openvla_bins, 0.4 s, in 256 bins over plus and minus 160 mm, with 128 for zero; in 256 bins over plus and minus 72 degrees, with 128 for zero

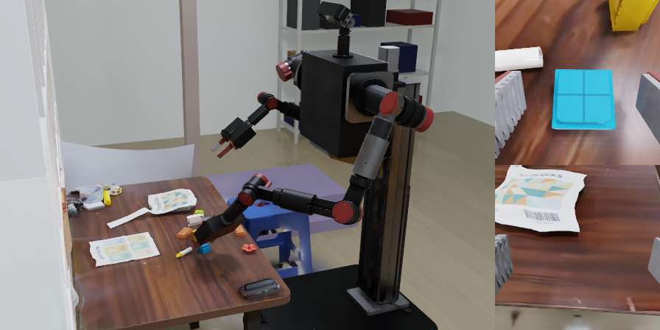R -119 -53 2287, -74 67 -6, -37 -33 87, 70. L -139 249 1850, -47 53 70, 72 -24 66, 56. Camera 904, 0 -94 -34

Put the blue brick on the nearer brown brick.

128 128 128 128 128 128 255 127 137 131 128 128 128 176
